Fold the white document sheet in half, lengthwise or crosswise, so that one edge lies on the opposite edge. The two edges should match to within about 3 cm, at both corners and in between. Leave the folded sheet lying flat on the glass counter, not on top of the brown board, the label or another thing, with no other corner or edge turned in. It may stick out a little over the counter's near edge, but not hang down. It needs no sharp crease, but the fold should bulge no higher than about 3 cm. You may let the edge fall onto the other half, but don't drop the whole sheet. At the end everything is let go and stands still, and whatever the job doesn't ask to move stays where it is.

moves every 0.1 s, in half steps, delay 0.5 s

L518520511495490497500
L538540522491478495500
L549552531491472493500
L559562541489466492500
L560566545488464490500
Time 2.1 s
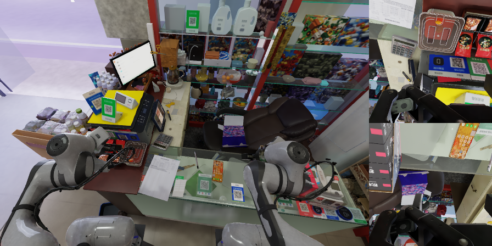C549 R588684352501590544400500504089e567633206 L406677362503587550400503501088e416636211

L555562544488464490500
L558562546488464490500
L560562547488462488500
L558556546488464490500
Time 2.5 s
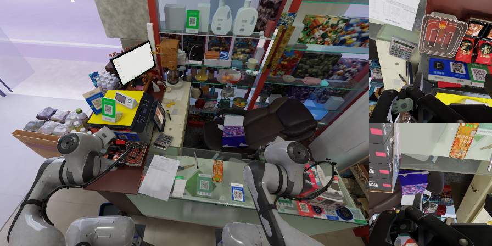C549 R588684352501590544400500504089e567633206 L413684365499589546401505488088e419631215

L560556549488462490500
L563556553488462488500
L561552551488464488500
L563554553488464488500
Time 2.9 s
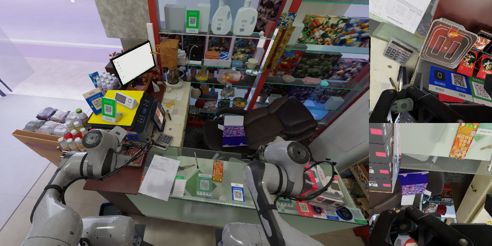C549 R588684352501590544400500504089e567633206 L420693369496591540404507473088e422625223

L565556555488462488500
L565554553490464487500
L569558554488464488500
L571560556488462486500
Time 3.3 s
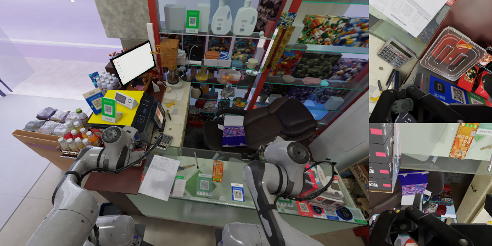C549 R588684352501590544400500504089e567633206 L428702373493594534410509457088e426618234

L567556554490464485500
L570558556490464485500
L570560556488464488500
L567556554488466490500
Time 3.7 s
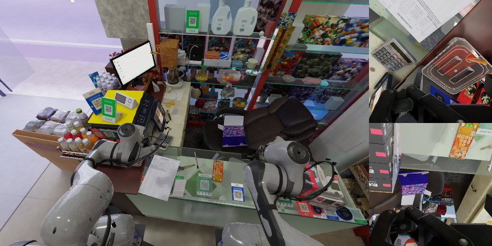C549 R588684352501590544400500504089e567633206 L437712379491596526421508440088e429612250

L568558556488464490500
L568560558488464490500
L564558557490466489500
L566560557488464490500
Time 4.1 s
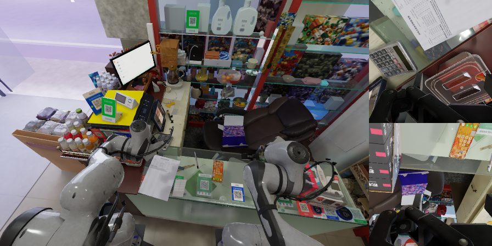C549 R588684352501590544400500504089e567633206 L444720383492598519432509428088e430609263

L568560556488464490500
L565556555490466489500
L550542545493476491500
L543534540493480493500
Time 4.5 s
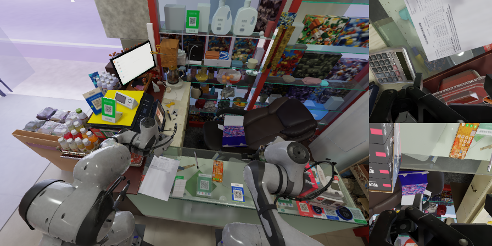C549 R588684352501590544400500504089e567633206 L454730389494599511447506415088e428609281

L538528535493482495500
L535522531495482497500
L534520525496484499500
L530516522496488499500
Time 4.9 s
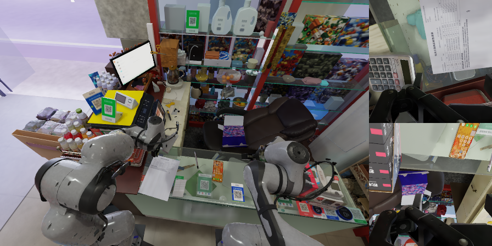C549 R588684352501590544400500504089e567633206 L461738394497600505460504408088e424611295

L525512518496490501500
L519510519496490501500
L517508518496490503500
L515508518496492503500
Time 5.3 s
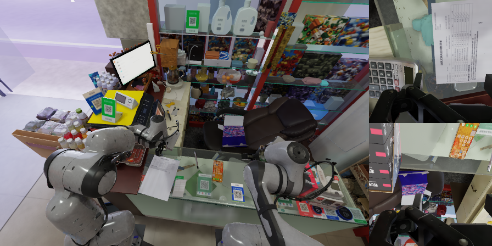C549 R588684352501590544400500504089e567633206 L465742397500600503467503406088e422613303

L513506516498494502500
L508504515
L504500512
L502498512
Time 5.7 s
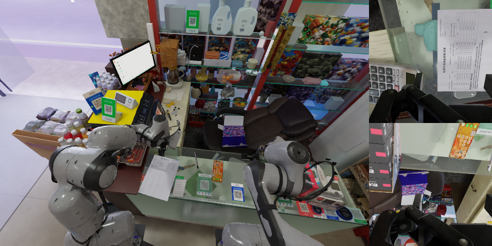C549 R588684352501590544400500504089e567633206 L468744398501600501472501404088e421615308

L500496510
L500494510
L501494508
L501496506
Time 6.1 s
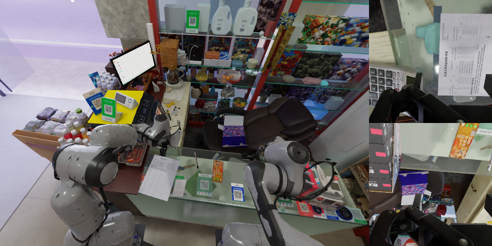C549 R588684352501590544400500504089e567633206 L469746399502600500474500403088e421616310

hold
hold
hold
hold
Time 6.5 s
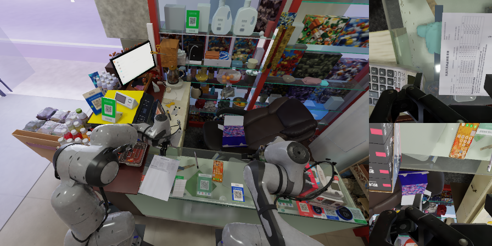C549 R588684352501590544400500504089e567633206 L469745400501600501474501403088e421617310

hold
hold
hold
L496530501500500500460
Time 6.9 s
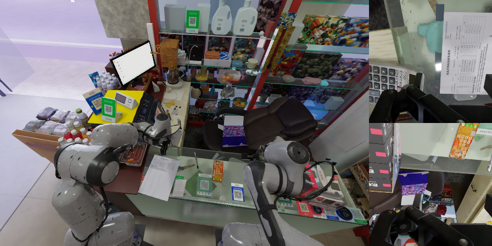C549 R588684352501590544400500504089e567633206 L469745400500600500475500403088e421617311

L490558502500500500460
L488586502500500498460
L494576503499500496460
L494584503501500496470
L495586505503500495479
L493586507504500497489
L497586505
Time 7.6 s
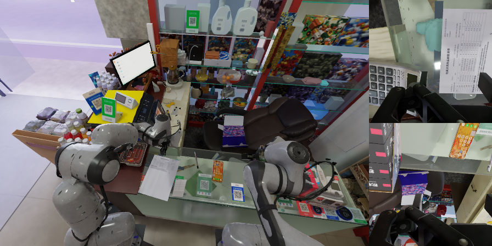C549 R588684352501590544400500504089e567633206 L467752400498600499474499403061e420619315

L503584504
L507566505
L509550509503498495500
L512532510505498495500
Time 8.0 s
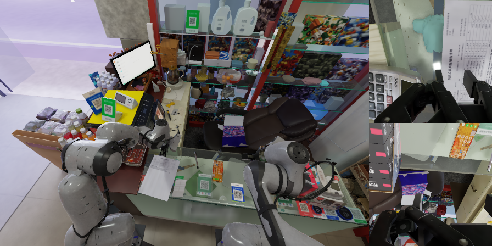C549 R588684352501590544400500504089e567633206 L465762400499600499474498403035e420624321

L510518511505498495500
L509510509506500497500
L507504509
L507500509
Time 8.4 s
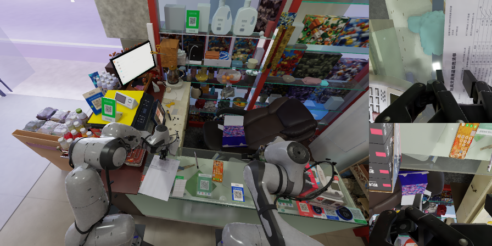C549 R588684352501590544400500504089e567633206 L464774400499600498474497403036e420629327

L507500507
L507500505503498495464
L507500505503498495464
L507500503504498497467
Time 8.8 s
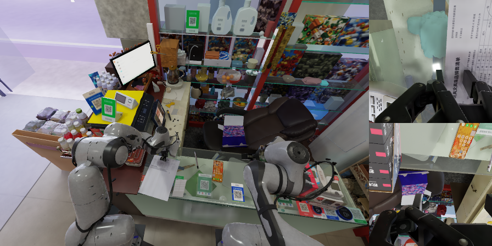C549 R588684352501590544400500504089e567633206 L464776400499600498474498403036e420630329

L504502499502500498477
L501504496500500498486
L501502496500500500491
L499502494500500500491
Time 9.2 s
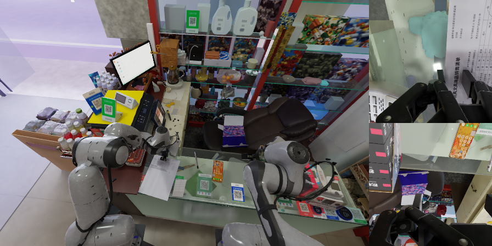C549 R588684352501590544400500504089e567633206 L465776401499600500474499403018e421630329

L499502494500500500491
L499502494
L499502494
L499502494
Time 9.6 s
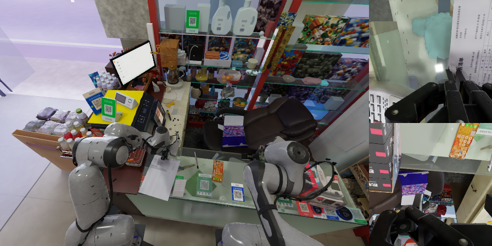C549 R588684352501590544400500504089e567633206 L465776402500600500475500403009e421630329

L499502494
L499488496
L497474496
L495438495
L491404495
L488368490
L479344483
L472340466
L470346450496504503491
L466370422496506503491
L465394404496506503491
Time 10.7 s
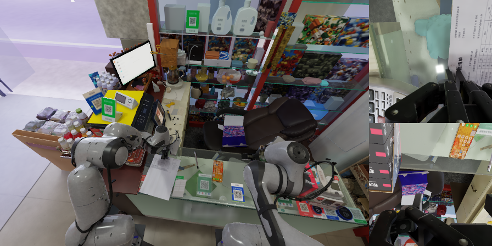C549 R588684352501590544400500504089e567633206 L466768403501600501476501403009e421626323

L469428418496506503491
L474454439496504503491
L482470462
L488480476
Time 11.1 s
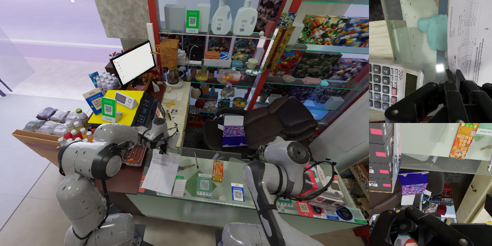C549 R588684352501590544400500504089e567633206 L464750400501600501476502403009e421618312

L493484483
L496484486
L496482490
L499484494
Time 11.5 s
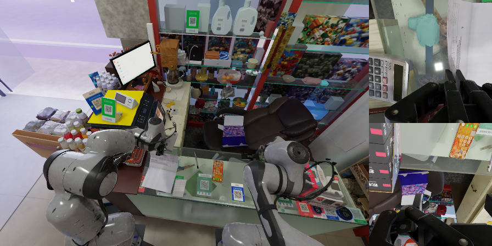C549 R588684352501590544400500504089e567633206 L461743392500600502475502403009e423612300

L499490496
L502496498
hold
hold
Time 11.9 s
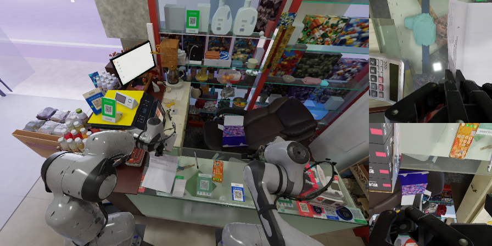C549 R588684352501590544400500504089e567633206 L460743390501600500474500403009e423612298

L500504502
L500504502
L501502504
L501502504
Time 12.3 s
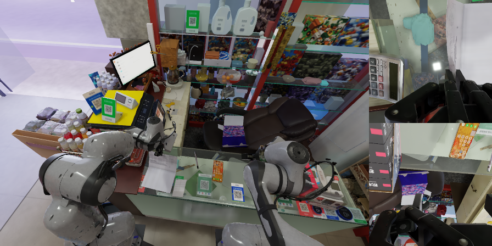C549 R588684352501590544400500504089e567633206 L460741390500600500474500404009e424611296

L501502504
L501502504
L503502504
L496496474
L490488447
L484484436
L477482419
L473482407505502505491
L476486413507502505491
L476496409507502505491
L473504407507500505491
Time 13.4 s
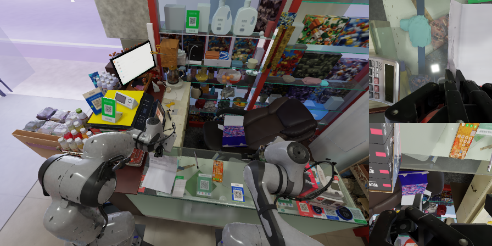C549 R588684352501590544400500504089e567633206 L460741384502600497474498403009e425610291

L475508421507500503491
L475518421509498503491
L476528423509498503491
L477528433508498501491
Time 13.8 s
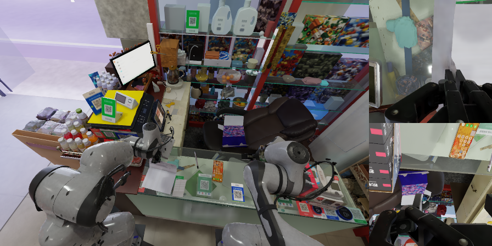C549 R588684352501590544400500504089e567633206 L457741372501600497474497403009e428609280

L478538435508498501491
L478546437508498501491
L481544444506498501491
L484554448506498501491
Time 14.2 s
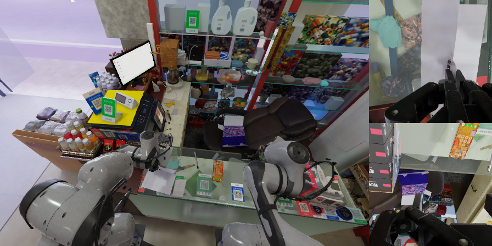C549 R588684352501590544400500504089e567633206 L455744362501600497475497403009e430608272

L488562451506498501491
L494560460
L498574464
L505584467
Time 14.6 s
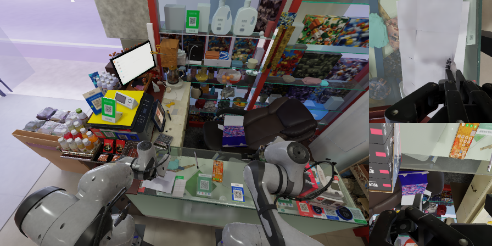C549 R588684352501590544400500504089e567633206 L451752351500600498477498403009e430608268

L508582474
L509578482
L513554492498498498517
L518534497499496496517
